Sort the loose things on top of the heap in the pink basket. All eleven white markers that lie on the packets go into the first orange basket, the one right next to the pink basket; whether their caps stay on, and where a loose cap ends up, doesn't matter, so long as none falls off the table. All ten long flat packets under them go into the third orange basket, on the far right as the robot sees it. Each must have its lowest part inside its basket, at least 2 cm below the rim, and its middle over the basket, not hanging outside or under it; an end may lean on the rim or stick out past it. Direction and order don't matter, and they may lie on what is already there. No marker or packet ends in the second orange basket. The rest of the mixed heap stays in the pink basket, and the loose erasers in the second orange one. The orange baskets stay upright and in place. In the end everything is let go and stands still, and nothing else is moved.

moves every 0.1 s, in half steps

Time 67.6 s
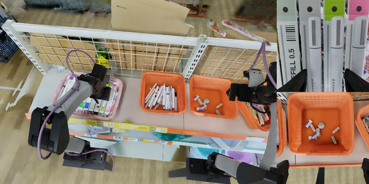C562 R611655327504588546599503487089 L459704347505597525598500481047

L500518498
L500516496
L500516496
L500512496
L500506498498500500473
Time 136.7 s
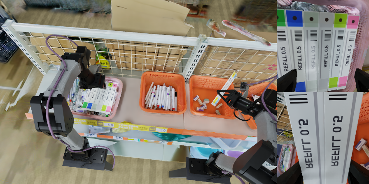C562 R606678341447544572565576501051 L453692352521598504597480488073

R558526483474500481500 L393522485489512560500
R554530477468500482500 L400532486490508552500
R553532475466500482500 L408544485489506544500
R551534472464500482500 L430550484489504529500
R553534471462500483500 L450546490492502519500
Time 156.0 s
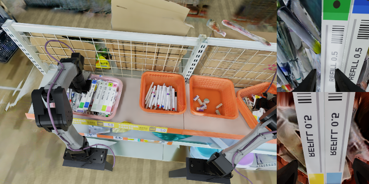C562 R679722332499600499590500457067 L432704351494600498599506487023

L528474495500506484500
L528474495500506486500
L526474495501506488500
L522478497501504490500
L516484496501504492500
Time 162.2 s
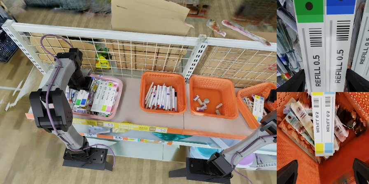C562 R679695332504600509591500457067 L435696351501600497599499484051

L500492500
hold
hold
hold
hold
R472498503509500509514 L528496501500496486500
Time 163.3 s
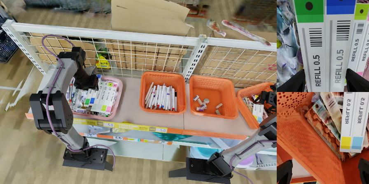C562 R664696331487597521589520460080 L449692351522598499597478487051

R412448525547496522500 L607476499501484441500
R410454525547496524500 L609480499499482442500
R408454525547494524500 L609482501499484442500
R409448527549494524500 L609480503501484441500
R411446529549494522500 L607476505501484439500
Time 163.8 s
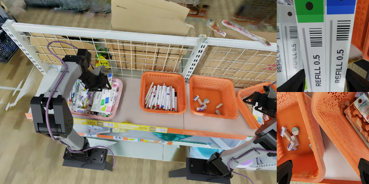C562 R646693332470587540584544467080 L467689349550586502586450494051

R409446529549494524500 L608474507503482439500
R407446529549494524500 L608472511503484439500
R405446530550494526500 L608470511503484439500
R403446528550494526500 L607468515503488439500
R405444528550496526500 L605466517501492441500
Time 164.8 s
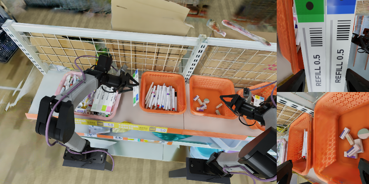C562 R610686335444549567563578496080 L505681349589547500547411499051

R412450519516484532500 L597486504490522455500
R409454517508482531500 L597482502492524455500
R407460511504480532500 L597480500494524454500
R404462508500480534500 L595480501495524456500
R406462505500482534500 L593480501495526456500
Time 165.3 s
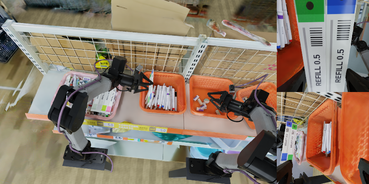C562 R592683337428538558547588501080 L524679349596525486526403501051

R408462505500482534500 L593478499497526456500
R408460505500482534500 L591474499499526456500
R410458509500480534500 L574466499501522460500
R411456511500480534500 L557460501506518463500
R411456511502480532500 L529460503509512473500
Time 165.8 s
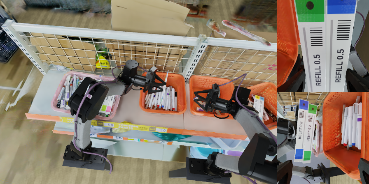C562 R573683337415527546529596498080 L539679348596505474507400506051

R411454511502480532500 L512468501512510480500
R411450513504480534500 L502480500510506487500
R413448515504480534500 L500492500507504491500
R413450517504480534500 L500500500505504495500
R415448516506480534500 L500506500505504495500
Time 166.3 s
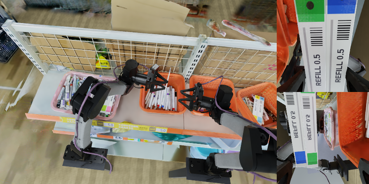C562 R555682339406512533510599491080 L540675348596501472502400503051

R443446513511486525500 L500506500504502498500
R449444512516494516500 L498504502
R453444512519498510500
R449456514517500508500
R462468517513502506500
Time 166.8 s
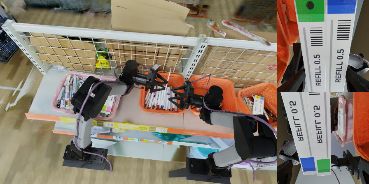C562 R543680339403504525502599490080 L540676348596500471501400502051

R473468523513506505500
R477466525517506504500
R475466523516504502500
R476470521514504502500
R478470519514504502500
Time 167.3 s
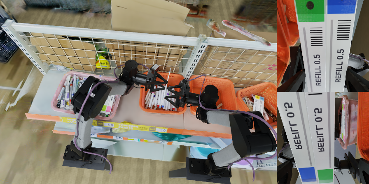C562 R539679340403503526501600491080 L540676348596500471501400502051

R480472519512504503500
R480474519512504503500
R482474518512504503500
R486474516512504503500
R492472515512504503500
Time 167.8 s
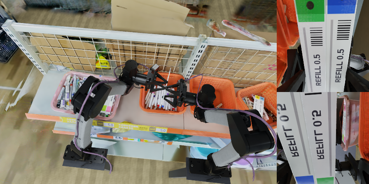C562 R536679341404504526501600491080 L540676348596500471501400502051

R494472513512504503500
R495472513514504502500
R495472513512504503500
R495472511512504503500
R495474509512502503500
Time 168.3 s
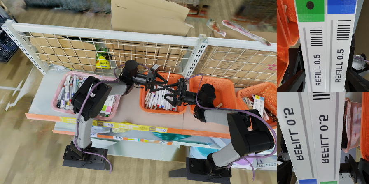C562 R536678342404503527501600493080 L540676348596500471501400502051

R497480504510502503500
R500486502506502501500
R500492500
R500494500
R500496500
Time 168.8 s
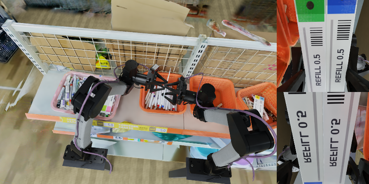C562 R536676343404501528500600496080 L540676348596500471501400502051

R500496498
R500496498
hold
hold
hold
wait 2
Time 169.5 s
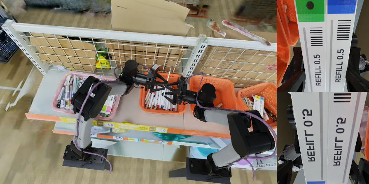C562 R536675343404501528500600497080 L540676348596500471501400502051

R500502500500498500464
R500502500500498500464
R500502500500498500480
R500500500502500500494
R500500500502500500494
R500500500502500500494
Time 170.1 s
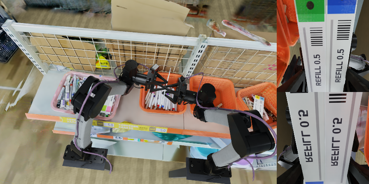C562 R536676343404501529500600496051 L540676348596500471501400502051

R500500500502500500504 L500502498500500500518
L500502498500500500518
L500502498500500500512
hold
hold
hold
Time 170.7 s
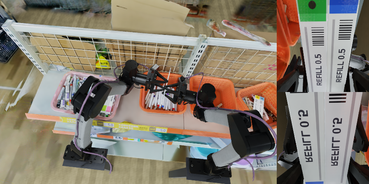C562 R536676343404501529500600496051 L540676348596500471501400502068

R522500495503504494500 L474502505503494510500
R541502489505508487500 L447502512505488522500
R559502485504512483500 L421502514506482532500
R570510481504514479500 L409502511508478535500
R570528477497512478500 L407520497505478540500
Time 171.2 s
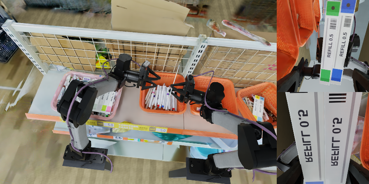C562 R544671343407505537508600506051 L529673352598513482513401497068

R568540476493512477500 L410540489501478544500
R568544476491512477500 L408548485498478547500
R568542476491510477500 L405546483498480547500
R568538476491510479500 L403540484500480546500
R566532478493510479500 L401536482500480546500
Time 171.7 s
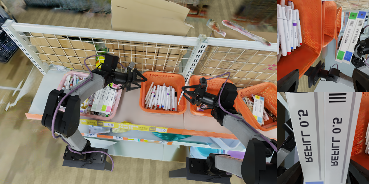C562 R559675342414517548523597506051 L511678352593538498538407497068

R564522480498508480500 L401532482501478544500
R564516480500508480500 L401532482501478544500
R564516478500508480500 L405532481500486548505
R562516476500508482500 L409532483498492551505
R560514477500508482500 L413532484495502555500
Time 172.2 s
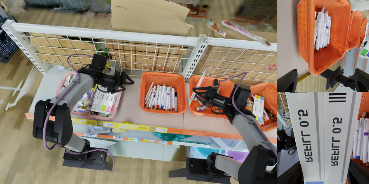C562 R574676342422527557537593507050 L493683351578561510562421501072

R560514477500508482500 L415524484497508557500
R562512478500510482500 L417522484495514559500
R562510478502510482500 L415534480491514560500
R562512478502510482500 L413540478487514562500
R562512480502512482500 L409538477487514562500
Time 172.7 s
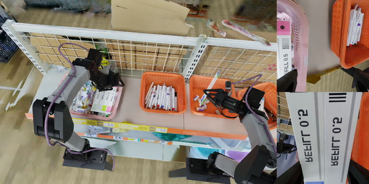C562 R588677340432534565550586507050 L479686351554584508584446495072

R562512482500512482500 L409532479487514562500
R562514482500512482500 L407530481489512562500
R563514484498512482500 L407528481489512562500
R563520484494510483500 L407526483489512562500
R563522484484508482500 L406524485489512562500
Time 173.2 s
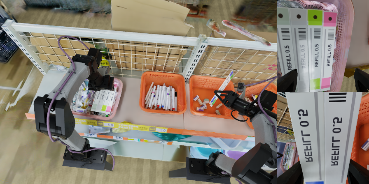C562 R602678340444541572563577505050 L464691350522598504597479488072

R563524484476506483500 L406524487491512561500
R560526481468504482500 L410534489490508554500
R557530475462504484500 L416544490491506545500
R555536469458504485500 L434550486490504531500
R554536467458504485500 L452548490492502521500
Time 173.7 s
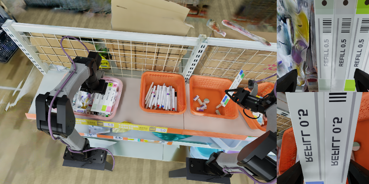C562 R617679341456558568575565493050 L450698348496600501599504483072

R554536465456504485500 L473532497495502511500
R554536467456504485500 L484522500497500506500
R556534467456506487500 L490518501497500504500
R556536465456506487500 L492520497495498505500
R556534463456508487500 L493520493493498505500
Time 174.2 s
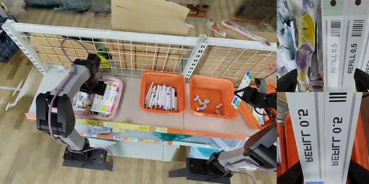C562 R631682340469576556584550480050 L448701349494600503598506482072

R556534463456508487500 L493522493493498505500
R556532463456508487500 L493526491493498505500
R558532463456508487500 L495530491493498505500
R558532463456508487500 L495526493493498505500
R558532461456508487500 L495522495494498503500
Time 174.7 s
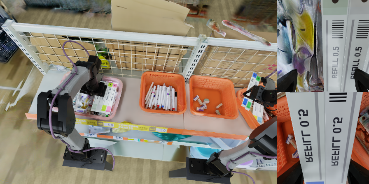C562 R645685339483589542590531469050 L448704349494600502598507482072

R558532461456508487500 L495514495494498503500
R557530459456510487500 L495512493494498503500
R557530459456510487500 L495510491492498503500
R557530459458510487500 L495510491492498503500
R557534457460510489500 L495510491492498503493
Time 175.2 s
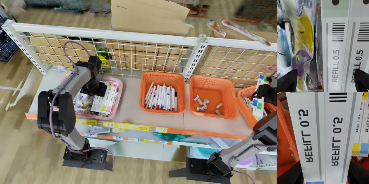C562 R659688338499597525592511462050 L448705349494600502598507482071

R557536457463510490500 L495506491494498503493
R555538457467508496500 L495506491494498503486
R555538459472506499500 L495506491494498503490
R551542459478506505500 L495508493495498505486
R546544460481504508500 L495506493497498504491
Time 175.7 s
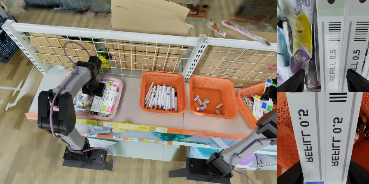C562 R673693336508599514591499458051 L448705349494600501598506482051

R538552463483502510500 L493506495497498504486
R532558468485502512500 L493506495497498504491
R517578472482502514500 L493506495497500504486
R507590475478502515500 L494506497498500504491
R495594478478502515500 L494508497498500504486
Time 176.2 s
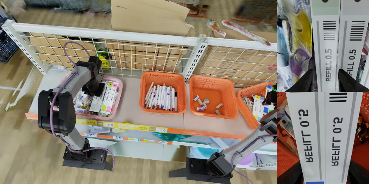C562 R680704334505600508591499458051 L448705348494600500598506482030

R491588479478502515500 L494508497498500504491
R487564477481504512500 L496506497498500502495
R483554476485504512500 L496506497
R479548476487504512500 L496506497
R477548477487504512500 L498496498
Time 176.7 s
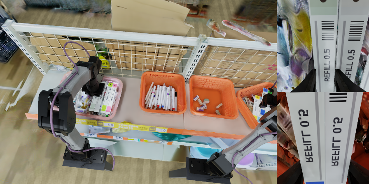C562 R682713334505600505591498458051 L448705348494600500598506482023

R477546477487504512500 L498488498
R477544477490504513500 L500480498
R475542477490504513500 L502476498
R475538477488504514500 L504476500
R475540475488504514500 L513474505501500490500
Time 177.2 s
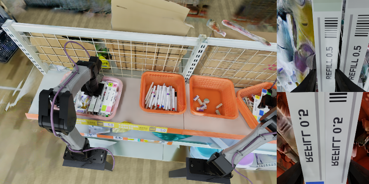C562 R682715334506600505591497458051 L446705347490599497598510482023

R475544475488504514500 L517472508504500481500
R473546475488504516500 L522470511505500475500
R473544475488504516500 L524468513507500475500
R473538475488504514500 L528468517507502477500
R473534473488504514500 L528470519510504481500
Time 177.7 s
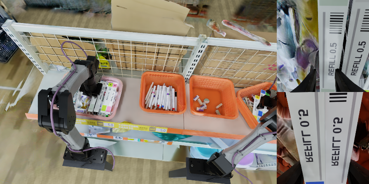C562 R683718334506600505591497458051 L446704346493600494599506484023

R473530473488504514500 L526472517510504483500
R473526475488504514500 L524474515510504485500
R471526473488504514500 L524474515510504485500
R473526473488504514500 L520476516508502487500
R475524477490502513500 L516480512507502491500
